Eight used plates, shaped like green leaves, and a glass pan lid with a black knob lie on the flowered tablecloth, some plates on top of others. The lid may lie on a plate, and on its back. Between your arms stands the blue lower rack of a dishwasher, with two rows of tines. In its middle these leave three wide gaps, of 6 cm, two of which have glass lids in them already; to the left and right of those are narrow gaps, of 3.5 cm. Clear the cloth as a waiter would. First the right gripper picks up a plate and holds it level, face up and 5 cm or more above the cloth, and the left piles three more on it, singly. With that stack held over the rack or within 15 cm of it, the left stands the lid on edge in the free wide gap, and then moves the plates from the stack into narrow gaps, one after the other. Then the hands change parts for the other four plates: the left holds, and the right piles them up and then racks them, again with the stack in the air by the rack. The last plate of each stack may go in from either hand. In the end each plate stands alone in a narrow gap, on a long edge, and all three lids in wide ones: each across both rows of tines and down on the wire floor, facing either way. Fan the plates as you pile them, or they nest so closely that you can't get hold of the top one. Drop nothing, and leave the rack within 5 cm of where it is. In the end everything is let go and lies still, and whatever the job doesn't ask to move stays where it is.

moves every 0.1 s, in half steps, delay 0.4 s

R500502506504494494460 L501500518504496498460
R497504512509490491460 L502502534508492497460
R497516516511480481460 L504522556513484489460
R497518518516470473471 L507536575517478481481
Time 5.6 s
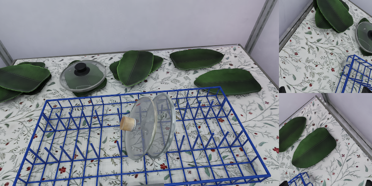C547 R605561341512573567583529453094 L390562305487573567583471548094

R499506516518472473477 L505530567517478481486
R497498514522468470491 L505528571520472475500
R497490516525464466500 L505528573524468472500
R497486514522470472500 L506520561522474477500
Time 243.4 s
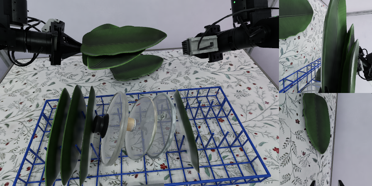C547 R539584378436553555483420558027 L460574368585540535541409504002

R475550540523472488500
R471552542512480495500
R467548544506488500500
R460544551504492504500
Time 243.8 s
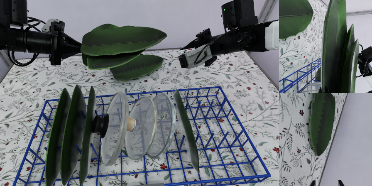C547 R536592383435554553463416540027 L460574368585540535541409504002

R467542542500494506500
R468546528498494506500
R469540516496494506500
R467534512496494506500
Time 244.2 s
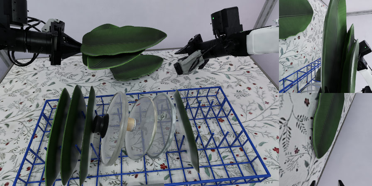C547 R534600391435554553456416532027 L460574368585540535541409504002

R469532508496494506500
R471528506496494506500
R476526504496496506500
R478524504496496506500
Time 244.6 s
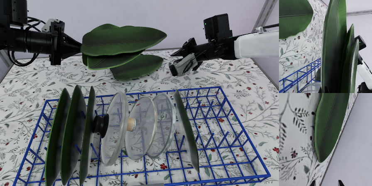C547 R531607397434554553456416531027 L460574368585540535541409504002

R478522504496496506500
R478522504496496506500
R480520503496496506500
R482518499496496506500
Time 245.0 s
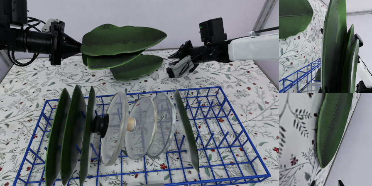C547 R529610398434554552456416531027 L460574368585540535541409504002

R482514497496496506500
R484510497496496506500
R484508497496496506500
R484510495494496504500
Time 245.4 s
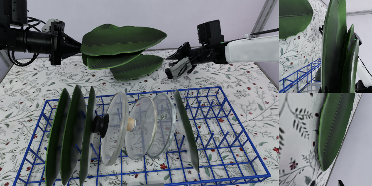C547 R528612400433553552456415530027 L460574368585540535541409504002

R484510495494496504500
R486512493494496504500
R491512489494496504500
R495508490494498504500
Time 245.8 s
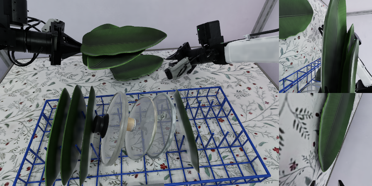C547 R528612400433553553456415530027 L460574368585540535541409504002

R498504494
R500504496
R500504496
R502504496
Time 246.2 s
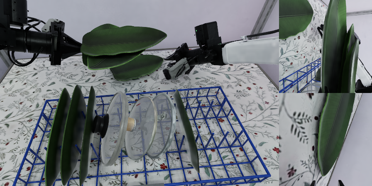C547 R526613400432553551457415530027 L460574368585540535541409504002

R502504498
R502504498
R502504498
R502504498
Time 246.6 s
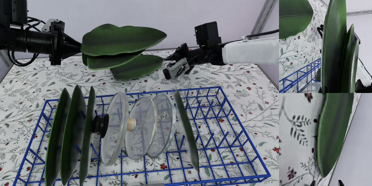C547 R526613399431552550458415531027 L460574368585540535541409504002

hold
R502504498
R502504498
R496514502
R492526505
R492526505
R487528509500498500500
R483516515
R480502521506498502500
R480494521508498503500
R483492517506498502500
R481490517
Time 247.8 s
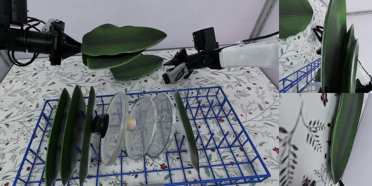C547 R526620398432555548457417534027 L460574368585540535541409504002

R481490519
R479490519506498500500
R483492513
R489492509
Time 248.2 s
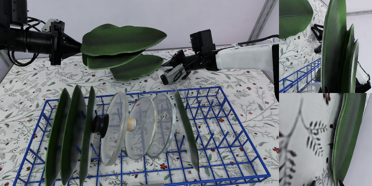C547 R524621400431554548457416533027 L460574368585540535541409504002

R493492508
R495492508
R495492508
R495490508
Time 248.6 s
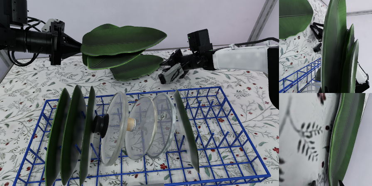C547 R522621402430553548457415532027 L460574368585540535541409504002

R495490508
R498492506
R498494506
R500496504
R502498504
hold
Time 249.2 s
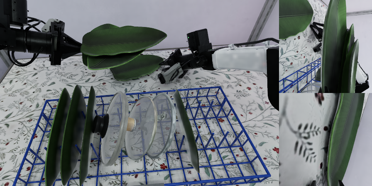C547 R521621402430553548457415531027 L460574368585540535541409504002

hold
hold
R500506506498502500500
R497512512
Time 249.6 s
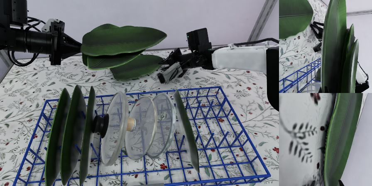C547 R521620402430553549457415531027 L460574368585539535541409504002

R495512514
R491514511
R489512507
R487508507
R486510505494502500500
R486512505494502500500
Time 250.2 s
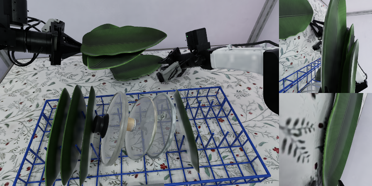C547 R520621405430552549457415530027 L460574368585540535541409504002

R488512505494502500500
R490514503494502500500
R494508502494502500500
R496504498494502502500
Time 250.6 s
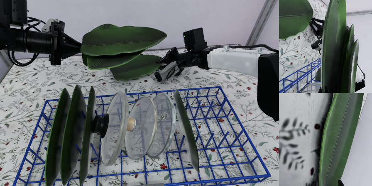C547 R518621406430552549457415529027 L460574368585540535541409504002

R498502496494502502500
R498502496
R498502496494502502473
R498502496494502502473
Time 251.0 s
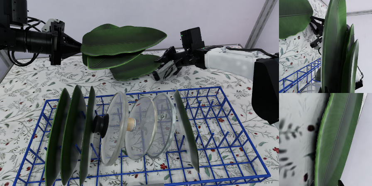C547 R517621408430552550457415529027 L460574368585539535541409504002

R498498498496500502486
R500504496
R500504496
R500504498
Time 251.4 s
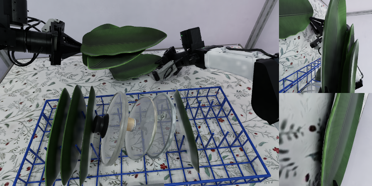C547 R517621408430552549457415529008 L460574368585539535541409504002

R500504498
R500504498
R500470500507500509498
R498436504517498515498
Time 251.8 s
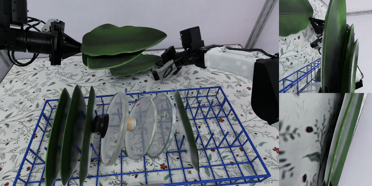C547 R516621408430552549457415529002 L460574368585539535541409504002

R506426498519498521498
R515412491520496524498
R513420491515496519498
R508426497513496515498
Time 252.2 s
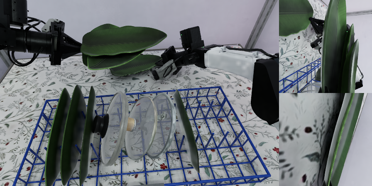C547 R516621408430552549458414530002 L460574368585539535541409504002

R506432506513498511498
R505438508512498507498
R508444507512498507498
R508450507510498505498
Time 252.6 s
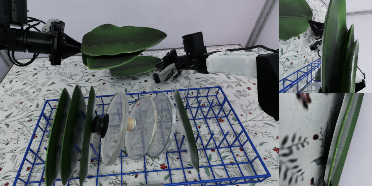C547 R517622405427547550462412529002 L460574368585539535541409504002

R508454507508498505498
R508454507508498505498
R508454507508498505498
R508454507508498505498
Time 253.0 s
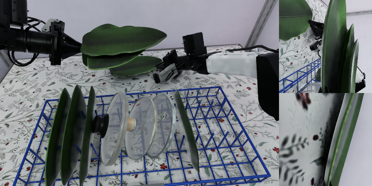C547 R517622405427547550463412529002 L460574368585539535541409504002

R508454507508498505498
R508454507508498505498
R506456506508498505498
R504456506508500505498
R500458506510500503498
R494460504510498503498
R492468503510498503498
R492482501508498503498
R494496502
